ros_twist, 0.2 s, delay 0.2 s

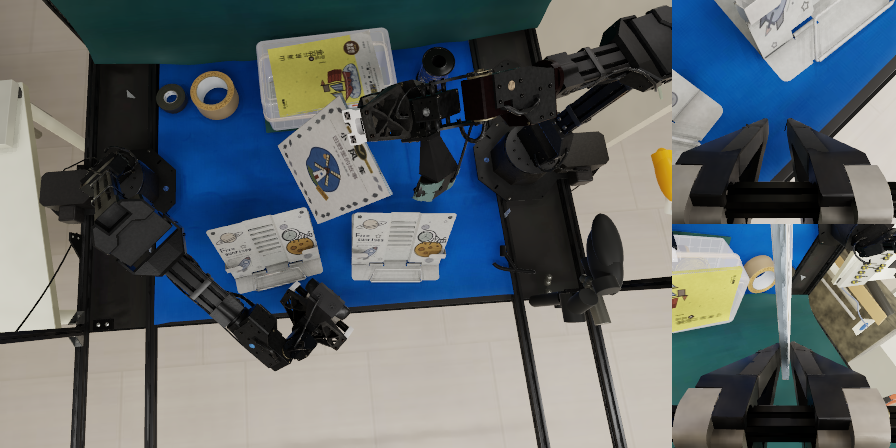R -41 -45 398, 29 65 -70, -47 73 49, 5. L -293 6 74, 48 -47 -74, -70 -72 1, 12. Camera -318 -2 941, 21 -1 -98, -8 -100 0

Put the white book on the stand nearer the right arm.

right_twist: {linear: {x: -0.076, y: -0.033, z: -0.039}, angular: {x: -0.19, y: -0.04, z: 0.69}}
right_gripper: {position: 0.000}
left_twist: {linear: {x: 0.000, y: 0.000, z: 0.000}, angular: {x: 0.00, y: 0.00, z: 0.00}}
left_gripper: {position: 0.012}
